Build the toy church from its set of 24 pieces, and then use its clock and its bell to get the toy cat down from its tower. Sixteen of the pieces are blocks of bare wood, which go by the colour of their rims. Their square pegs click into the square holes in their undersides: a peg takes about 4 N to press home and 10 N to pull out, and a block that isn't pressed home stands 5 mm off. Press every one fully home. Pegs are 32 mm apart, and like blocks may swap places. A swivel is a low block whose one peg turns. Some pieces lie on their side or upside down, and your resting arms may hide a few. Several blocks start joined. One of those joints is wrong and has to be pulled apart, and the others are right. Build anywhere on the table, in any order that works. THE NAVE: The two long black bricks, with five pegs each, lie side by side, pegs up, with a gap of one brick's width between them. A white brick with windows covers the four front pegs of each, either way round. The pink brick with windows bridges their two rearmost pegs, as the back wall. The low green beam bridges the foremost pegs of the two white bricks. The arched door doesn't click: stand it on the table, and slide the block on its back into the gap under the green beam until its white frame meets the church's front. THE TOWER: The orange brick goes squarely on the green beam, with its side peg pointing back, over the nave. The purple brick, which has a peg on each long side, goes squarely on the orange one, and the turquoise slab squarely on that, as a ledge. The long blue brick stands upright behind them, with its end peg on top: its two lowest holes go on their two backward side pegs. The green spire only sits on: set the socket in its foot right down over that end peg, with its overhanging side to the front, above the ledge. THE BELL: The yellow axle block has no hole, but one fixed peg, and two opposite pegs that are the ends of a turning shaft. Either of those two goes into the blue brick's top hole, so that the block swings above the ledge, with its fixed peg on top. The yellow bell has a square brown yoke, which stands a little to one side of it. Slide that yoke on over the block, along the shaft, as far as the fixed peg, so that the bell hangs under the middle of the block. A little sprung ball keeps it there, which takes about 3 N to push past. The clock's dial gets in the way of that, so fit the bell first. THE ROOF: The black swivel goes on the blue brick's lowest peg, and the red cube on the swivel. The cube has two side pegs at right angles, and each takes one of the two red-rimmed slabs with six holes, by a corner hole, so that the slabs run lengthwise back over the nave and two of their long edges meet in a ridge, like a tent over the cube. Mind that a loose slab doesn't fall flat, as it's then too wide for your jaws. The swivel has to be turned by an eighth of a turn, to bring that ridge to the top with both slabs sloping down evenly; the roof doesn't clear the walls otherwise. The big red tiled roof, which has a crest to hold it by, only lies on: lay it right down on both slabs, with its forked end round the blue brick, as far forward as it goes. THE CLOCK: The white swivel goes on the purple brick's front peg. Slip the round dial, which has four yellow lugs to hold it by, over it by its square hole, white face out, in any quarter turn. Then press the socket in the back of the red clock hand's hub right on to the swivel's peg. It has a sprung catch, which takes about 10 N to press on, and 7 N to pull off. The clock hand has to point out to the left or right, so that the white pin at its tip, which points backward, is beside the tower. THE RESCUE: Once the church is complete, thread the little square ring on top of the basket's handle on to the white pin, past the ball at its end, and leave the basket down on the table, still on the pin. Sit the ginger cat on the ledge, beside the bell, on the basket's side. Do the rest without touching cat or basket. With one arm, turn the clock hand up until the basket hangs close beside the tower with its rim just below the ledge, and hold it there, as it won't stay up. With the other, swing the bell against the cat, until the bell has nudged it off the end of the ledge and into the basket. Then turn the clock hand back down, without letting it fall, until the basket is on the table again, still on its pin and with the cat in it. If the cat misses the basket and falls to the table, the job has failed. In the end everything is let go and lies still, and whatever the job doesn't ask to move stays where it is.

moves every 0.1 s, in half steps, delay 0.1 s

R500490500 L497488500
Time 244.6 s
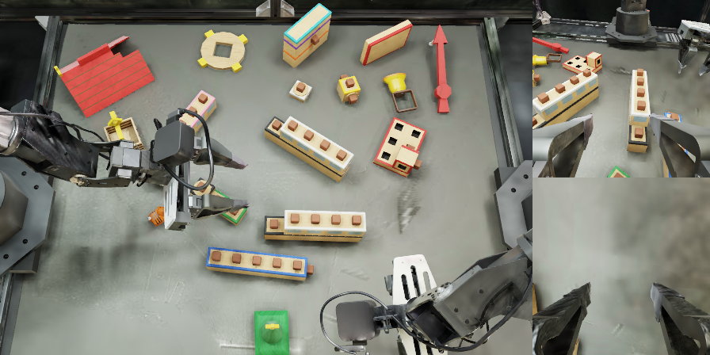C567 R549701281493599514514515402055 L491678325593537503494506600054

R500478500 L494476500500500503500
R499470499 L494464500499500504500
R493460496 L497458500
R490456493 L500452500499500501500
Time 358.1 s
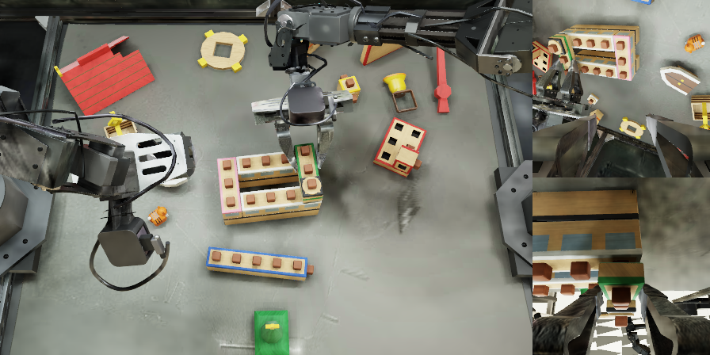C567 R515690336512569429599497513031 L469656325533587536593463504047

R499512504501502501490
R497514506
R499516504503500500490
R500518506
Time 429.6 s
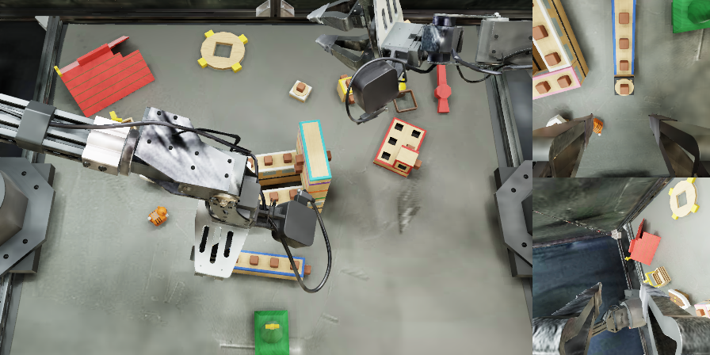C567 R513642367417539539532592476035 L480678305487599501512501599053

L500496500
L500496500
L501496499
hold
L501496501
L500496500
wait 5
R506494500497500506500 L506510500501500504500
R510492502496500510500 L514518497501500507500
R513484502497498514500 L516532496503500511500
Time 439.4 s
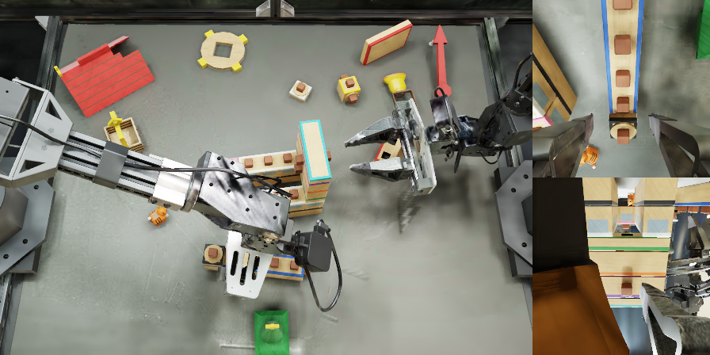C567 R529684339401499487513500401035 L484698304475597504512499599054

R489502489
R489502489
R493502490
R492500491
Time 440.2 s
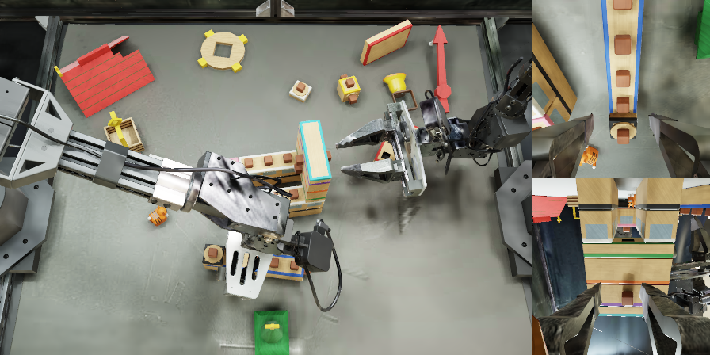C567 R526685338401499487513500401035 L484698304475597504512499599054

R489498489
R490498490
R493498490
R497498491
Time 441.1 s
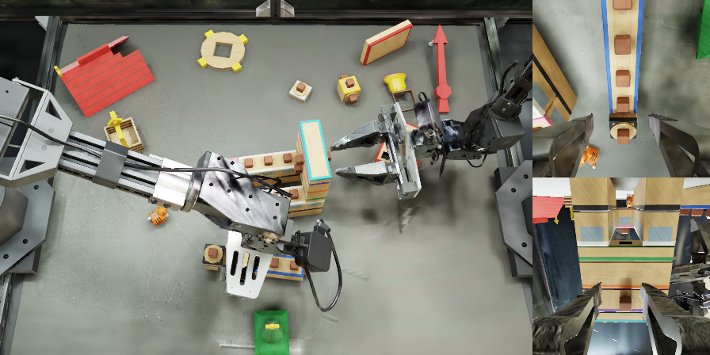C567 R524685338401499486514500401035 L484698304475597504512499599054

hold
hold
hold
hold
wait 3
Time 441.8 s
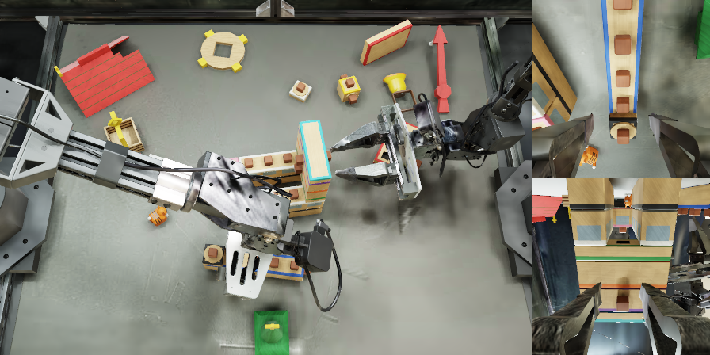C567 R524684337401499485515501401035 L484698304475597504512499599054

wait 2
L497510500
L493522501
L492526500
L490530501
L489528500
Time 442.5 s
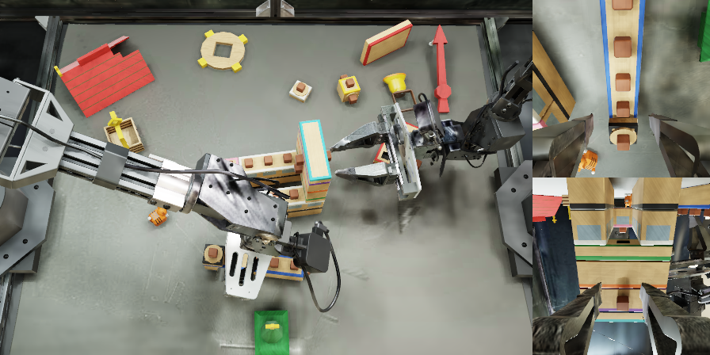C567 R524684337401499485515501401035 L484700304476597504512499599054

L490528501
L489528500
L490526501
L492520500
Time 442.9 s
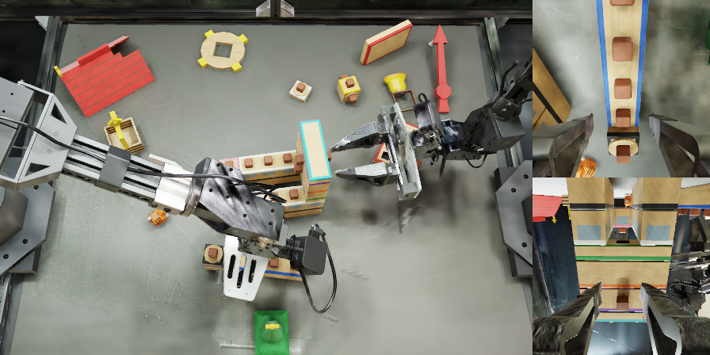C567 R524684337401499485515501401035 L483704304476597504512499599054

L490518501
L489522500
L490520501
L492514500
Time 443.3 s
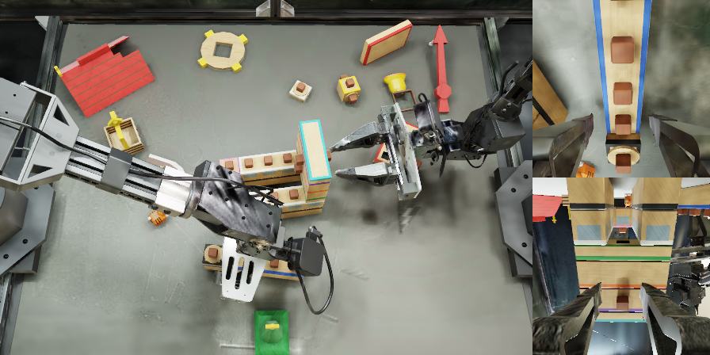C567 R524684337401499485515501401035 L483706304476597504512499599054

L493508501
L493508501
L494506500
L494508500
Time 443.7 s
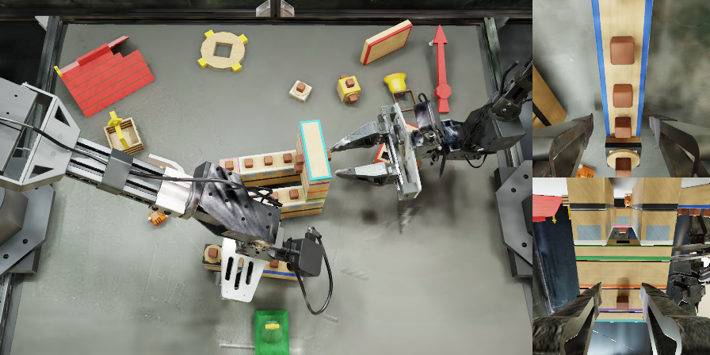C567 R524684337401499485515501401035 L482707304476597504512499599054

L496504501
hold
hold
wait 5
L499502501500500500460
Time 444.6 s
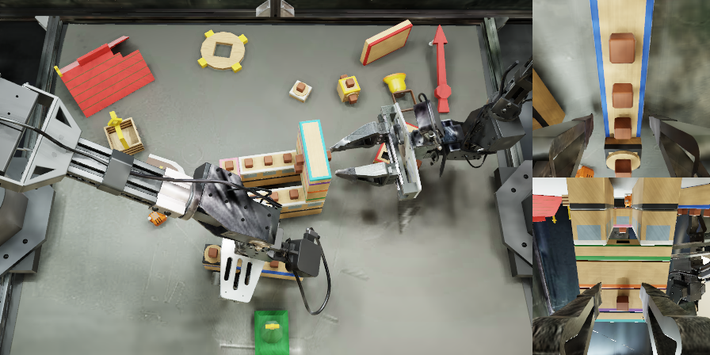C567 R524684337401499485515501401035 L482708304475597504512499599054

L500500500500500500460
L500500500500500500460
L500500500500500500470
L500500500500500500470
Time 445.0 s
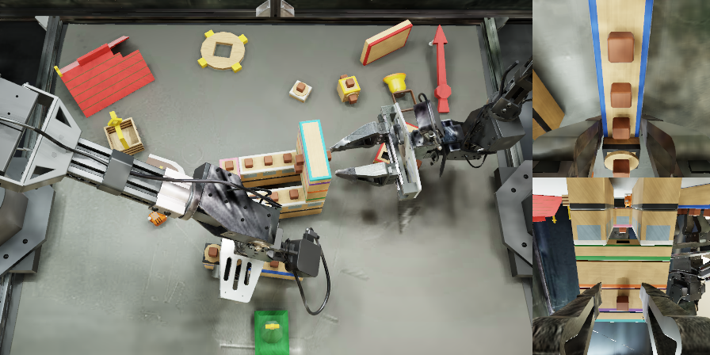C567 R524684337401499485515501401035 L482708304475597504512500599031

L503498500500500500470
L500500500
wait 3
R497500500 L507488499500500497490
R494500497 L511478497
R492500497 L514472497499500496490
R489502497 L517464497499500493490
R487500498 L516458496499500493490
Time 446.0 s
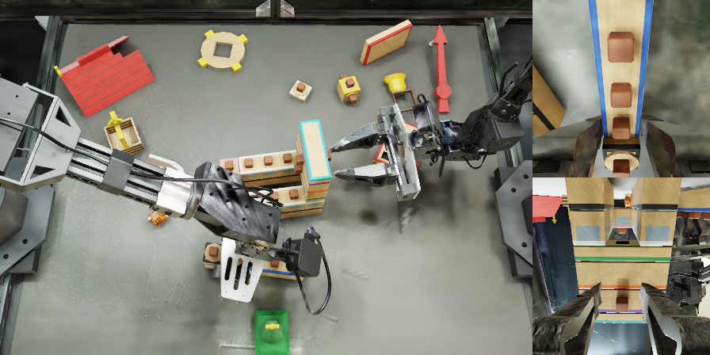C567 R524684337401500486514501401035 L482707304474597504512500599031

R489500497 L514448497499500490490
R490500498 L514452497497500491490
R490498501 L514450497499500493490
R490498501 L513450499499500493490
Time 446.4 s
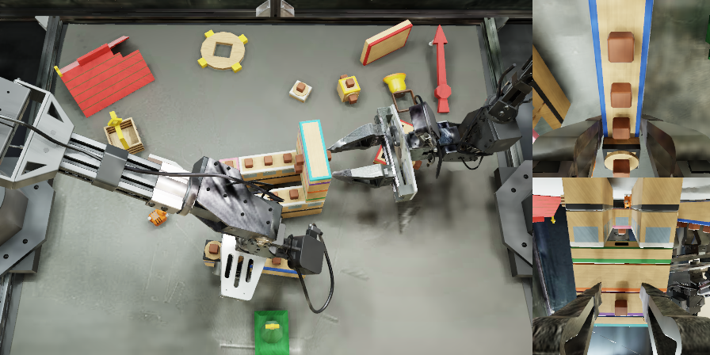C567 R522685336401500485515501401035 L482702304475597503512500599031

R490498498 L511444497499500493490
R489498497 L511442497499500493490
R489498500 L511452497499500493490
R493498499 L523462492496502482490
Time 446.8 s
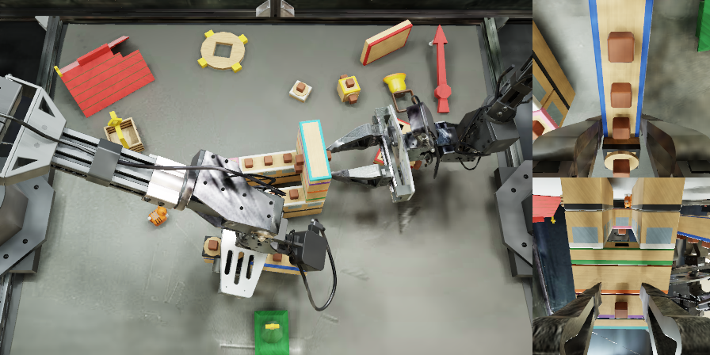C567 R521685336401500485515501401035 L483697304475597503512500599031

R494500500 L533470488493504470490
R494498500 L538478485491506465490
R496500499 L536490482491508465490
R496500501 L530496482490506467490
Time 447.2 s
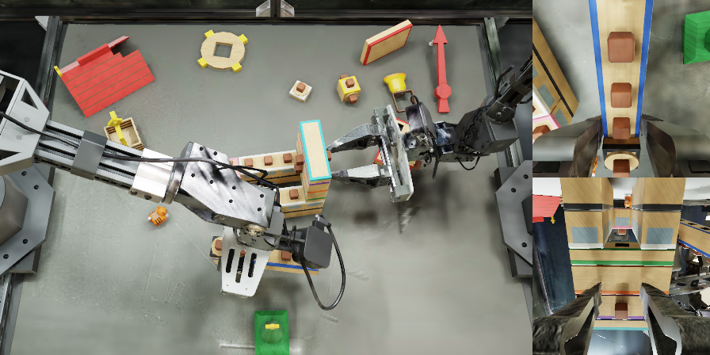C567 R521684336401500485514501401035 L487695302488599501514501599031

L531494483492506466490
L533490482492506463490
L531488483493506467490
L531484483492506466490
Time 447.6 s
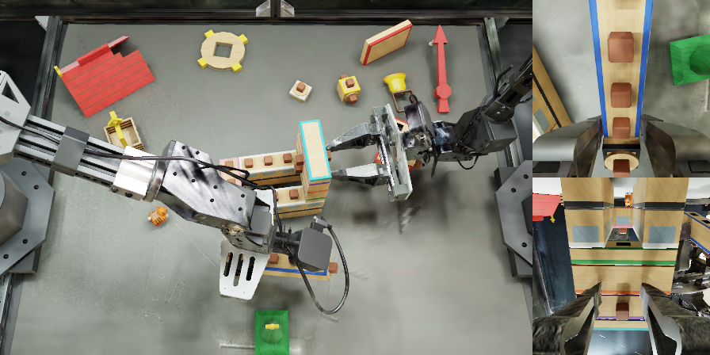C567 R521684336401499485515501401035 L492696300506600496517503599031

L536482482492506460490
L527480485493506467490
L527476485495506466490
L531472483493506462490
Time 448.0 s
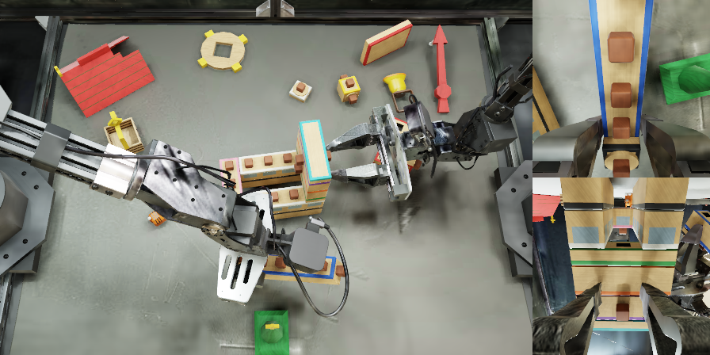C567 R520684336401499485515501401035 L497696298524597492520503598031

L526474486495504469490
L524470488495504466490
L526466489493504462490
L521468490495504469490
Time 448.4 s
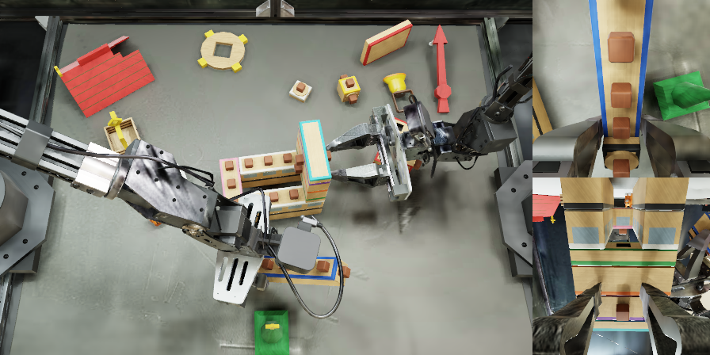C567 R520684336401499485515501401035 L501694296541591489522502597031

L519464490496504467490
L520460492496502462490
L517462492496502467490
L514458492496504467490
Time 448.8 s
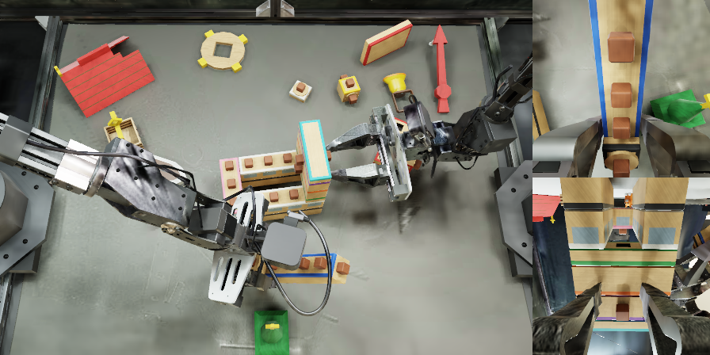C567 R520684336401499485515501401035 L504690295556581486524500597031

L513456496496502465490
L513456496496502467490
L510454499498500466490
L506456506498498466490
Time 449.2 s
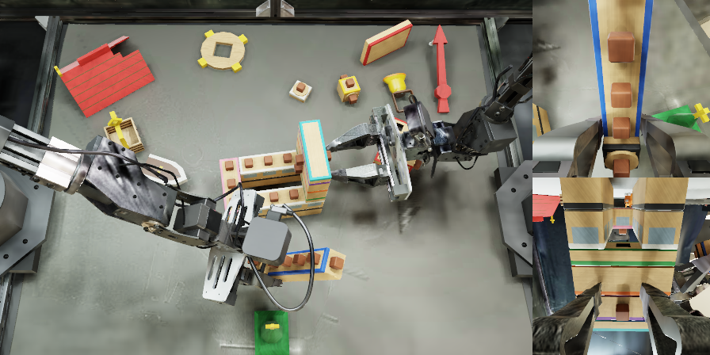C567 R520684336401499485515501401035 L505686295569570484525498597031

L506456509498498466490
L504462516498494469490
L504470524498492472490
L502474531497490475490
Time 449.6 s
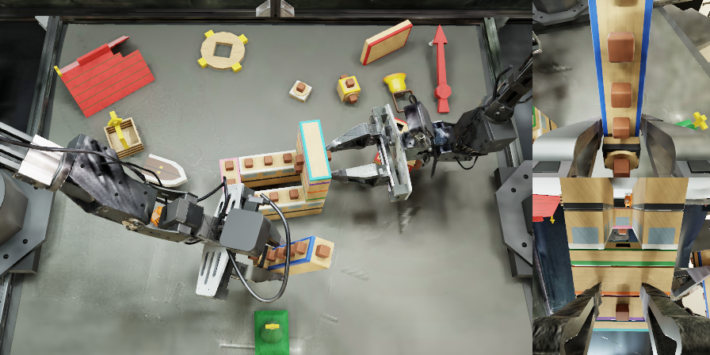C567 R520684336401499485515501401035 L506681297580557484523495597031

L504476533497490477490
L504480538497488480490
L502488542497488483490
L501490544496488484490
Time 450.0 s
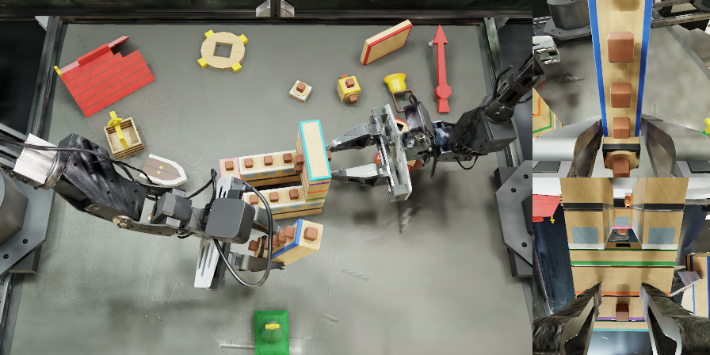C567 R520684336401499485515501401035 L506679301587548488517494598031

L502492545496488484490
L501496547497486486490
L500498540497488489490
L500502537499488490490
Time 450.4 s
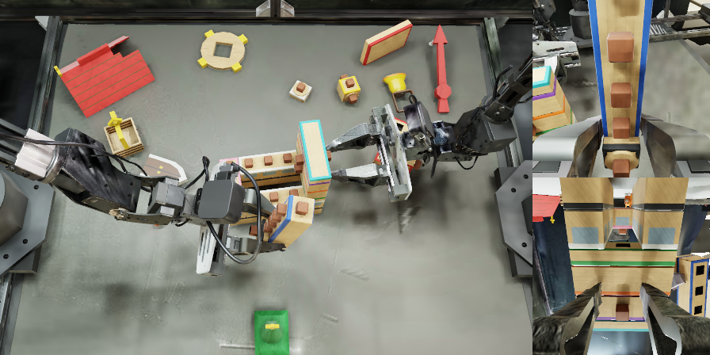C567 R520684336401499485515501401035 L506678307591540492511495599031

L498508538499488493490
L498510541499488493490
L497510545497488491490
L497510545497488491490
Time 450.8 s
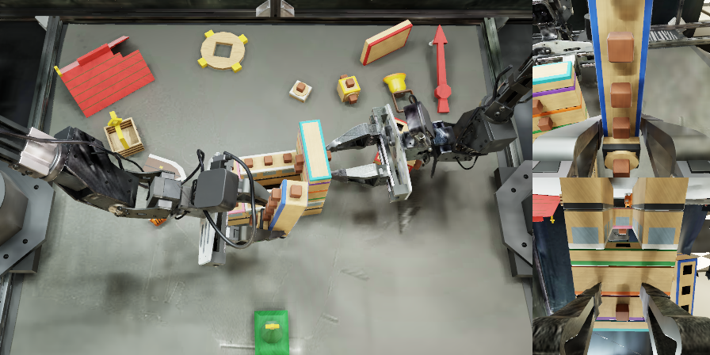C567 R520684336401499485515501401035 L506678312593536497505495600031

L497508531499492496490
L495506530499492496490
L494508534497490494490
L492510541499488493490
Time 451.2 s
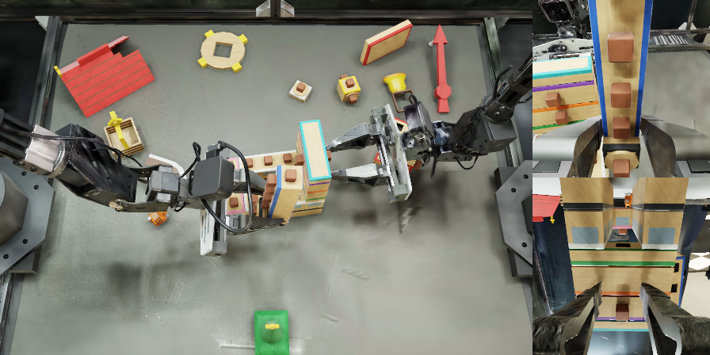C567 R520684336401499485515501401035 L505679317594533501500497600031

L492508541499488493490
L490508538499490496490
L491508537499490496490
L491508534499490496490
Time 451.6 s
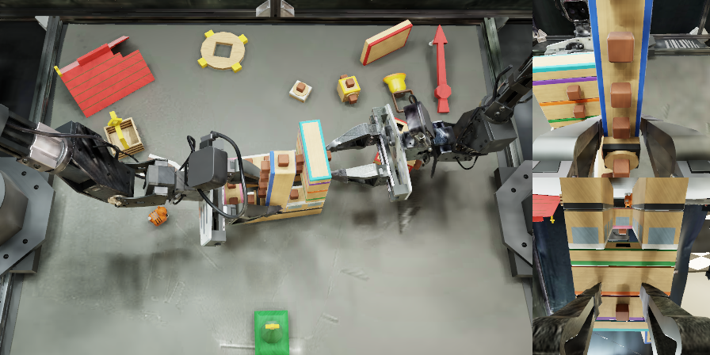C567 R520684336401499485515501401035 L504680322595530506495497600031

L490508532499490496490
L491508528499492496490
L493506527499492496490
L493508524499492496490
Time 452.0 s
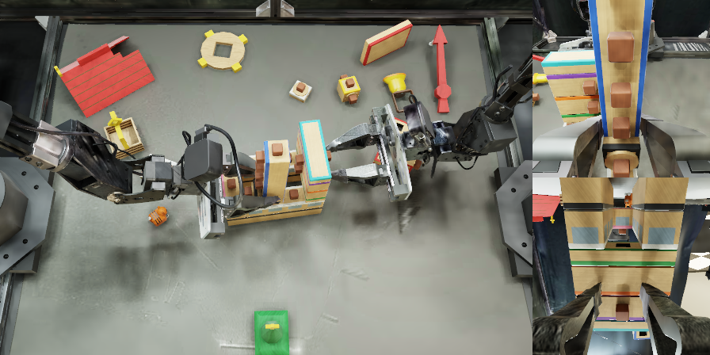C567 R520684336401499485515501401035 L503681326596528510491498600031

L494506523500494497490
L495504524500494497490
L495506524500494497490
L496504521500494497490
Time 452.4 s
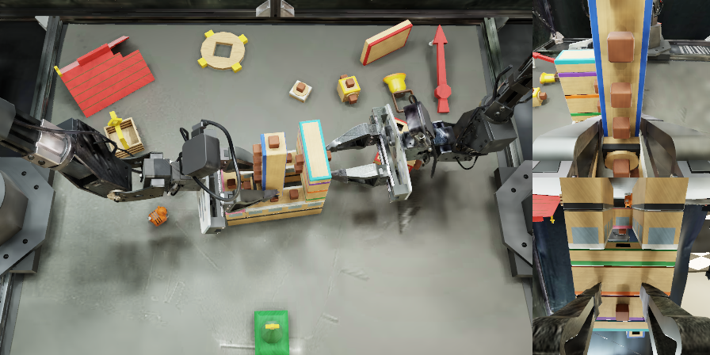C567 R520684336401499485515501401035 L502681328596526512488498599031

L494506517
L497504514
L501504516
L505502514
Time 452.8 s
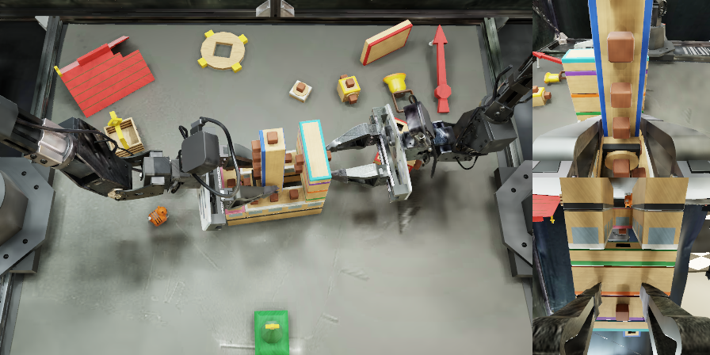C567 R520684336401499485515501401035 L502682330596525514486498599031

L508504511
L513500513
L514498514
L513498516
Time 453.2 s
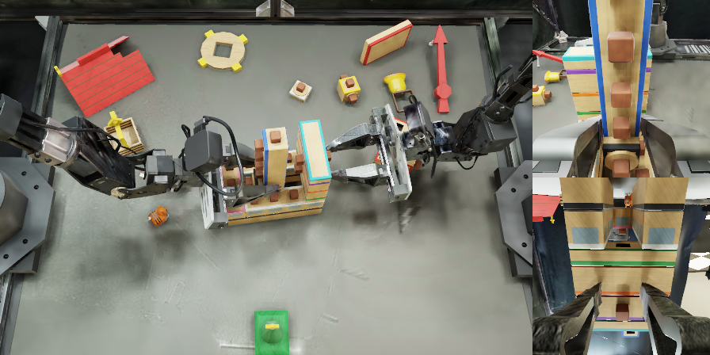C567 R520684336401499485515501401035 L503683331596526514486498599031

L513498513
L511496511
L507496510
L506496509
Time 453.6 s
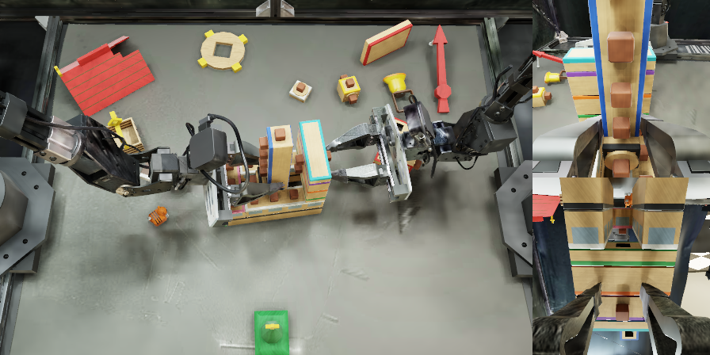C567 R520684336401499485515501401035 L504683332596526514486498599031

L506498509
L506496509
L506494509
L503498506
L501498504
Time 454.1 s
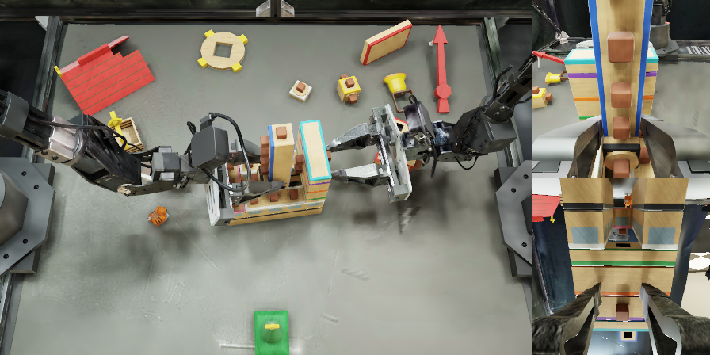C567 R520684336401499485515501401035 L505683332596526514486498599031

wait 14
L501502504
L506502509
L508502511
L507504510
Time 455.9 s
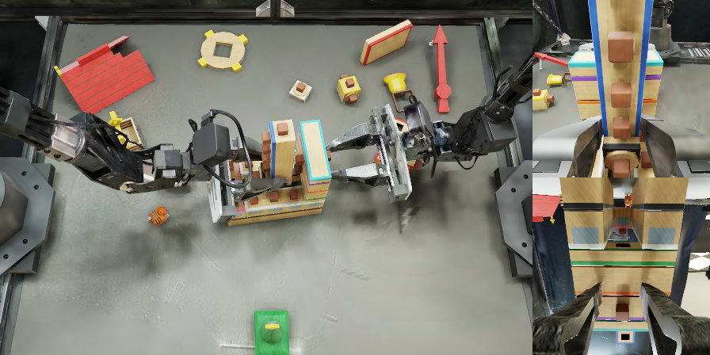C567 R520684336401499485515501401035 L506682334596525515485498599031

L504504504
L501504501
hold
hold
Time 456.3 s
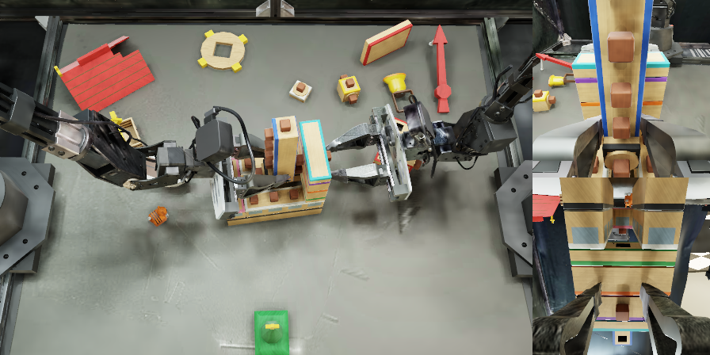C567 R520684336401499485515501401035 L507682335596525515485498599031

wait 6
L503500500
L504500501
L508496503
L508498503
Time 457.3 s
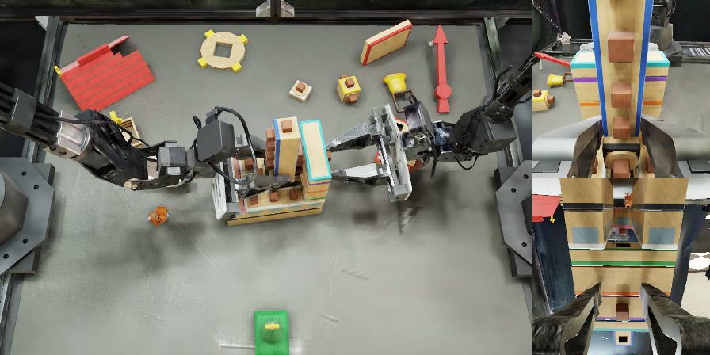C567 R520684336401499485515501401035 L507682335596525514486498599031

L507500501
L507500501
L508498500
L508500500
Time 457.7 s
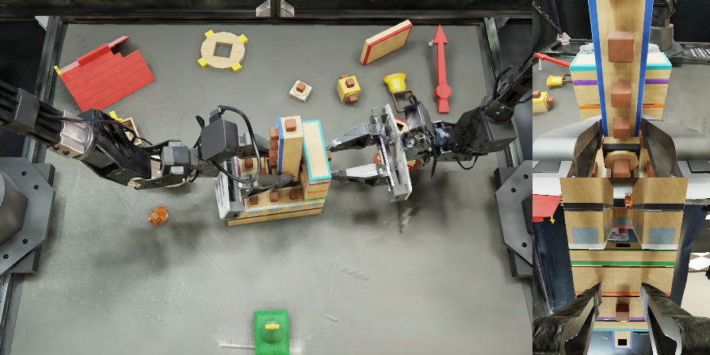C567 R520684336401499485515501401035 L508682335596525514486499599031

L506498503
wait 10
R499498496 L501498501
R496498493500498500500 L506494500499500499490
R496496490 L507494501
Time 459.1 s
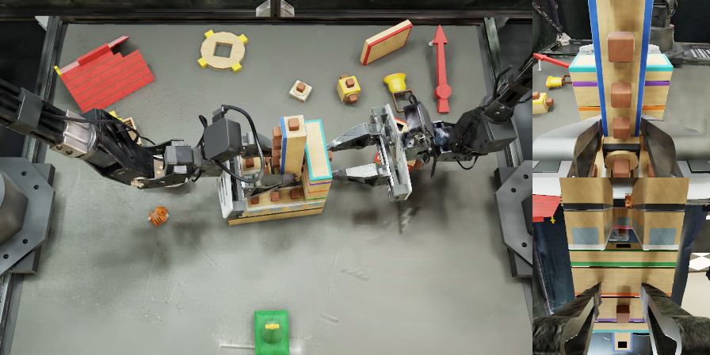C567 R520685336401499485515501401035 L509682335596525514486499599031

R496492487 L508492503500500497490
R495494483501494501500 L510490504
R493494482501494501500 L510490502499498496490
R493492484 L513486504
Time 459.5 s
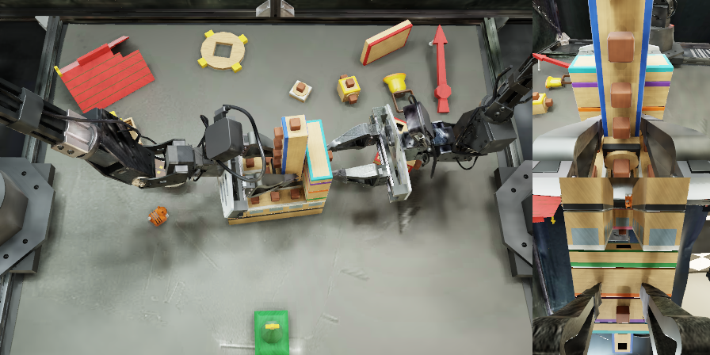C567 R520685336401500486514501401035 L510682335596525514486499599031

R495492483 L514486503500498494490
R493494484 L514482503501500493490
R493494484 L511482506500500494490
R495492486 L508484503
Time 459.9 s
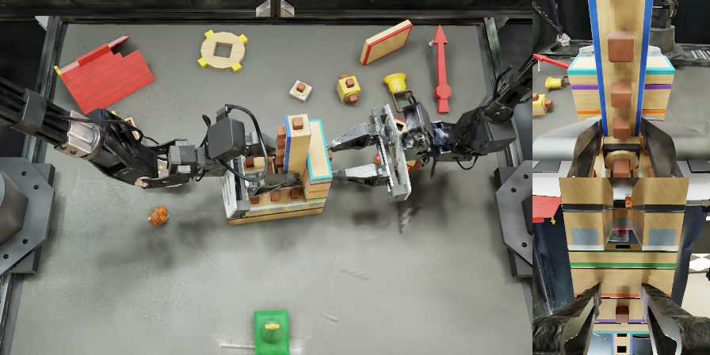C567 R520685336401500486514501401035 L511682335596525514485499599031

R495494486 L507484504
R495494483 L508484503
R495492483500494503500 L510484504
R495494483500494503500 L510482504500498494490
R493492484500494503500 L508484506
R495492486 L508482503
R495494486 L508484503
R495494483 L508482503
R493492484500494503500 L508484503
R493492484500494503500 L510484504
R495494483500494503500 L510482502500500494490
R493492484500494503500 L508484503
R495494486 L508484503
R493494484500494503500 L508484503
R495494486 L510482504500498494490
R495492486 L508484503
R496496493500498500500 L504492501500500497490
R500500497500500500500 L500498500500500500490
hold
R500498494
hold
R501500496
R511496497 L500500500500500500517
R524494499 L501496501499500499517
R527492502 L500500500499500499515
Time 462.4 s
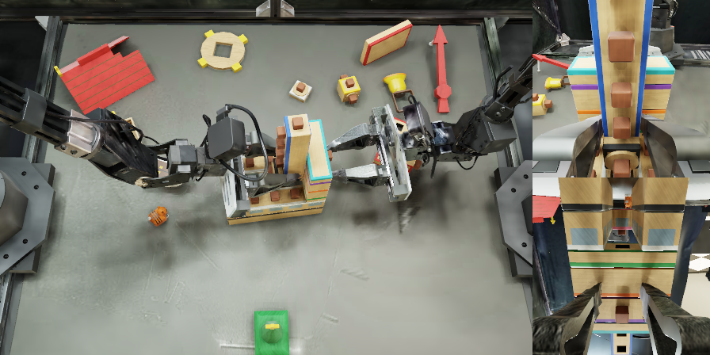C567 R521685336401500485515501401035 L511682335596525514485499599039

R534490503 L492496497
R534488503 L483496494
R538490505 L475494491
R527492502 L479492493
